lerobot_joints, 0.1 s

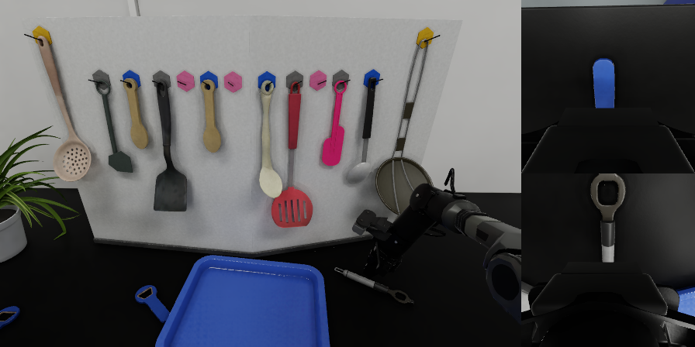R joints -9 127 -104 21 68 -71, 474 -305 63, 21 27 -94, -81 59 -1, 39. L joints 37 120 -93 -6 63 44, 367 543 59, 17 -1 -99, 9 100 0, 47. Camera 1 -12 549, 90 -4 -43, -5 -100 0
{"right_j1.pos": -8.6, "right_j2.pos": 127.2, "right_j3.pos": -104.4, "right_j4.pos": 20.8, "right_j5.pos": 67.9, "right_j6.pos": -70.7, "right_grip.pos": 45, "left_j1.pos": 36.6, "left_j2.pos": 120.2, "left_j3.pos": -93.3, "left_j4.pos": -5.8, "left_j5.pos": 62.5, "left_j6.pos": 43.6, "left_grip.pos": 54}

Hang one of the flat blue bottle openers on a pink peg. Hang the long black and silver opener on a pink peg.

{"right_j1.pos": -8.6, "right_j2.pos": 128.2, "right_j3.pos": -103.1, "right_j4.pos": 21.1, "right_j5.pos": 66.2, "right_j6.pos": -71.4, "right_grip.pos": 47, "left_j1.pos": 36.6, "left_j2.pos": 121.1, "left_j3.pos": -91.5, "left_j4.pos": -5.9, "left_j5.pos": 60.0, "left_j6.pos": 44.0, "left_grip.pos": 55}
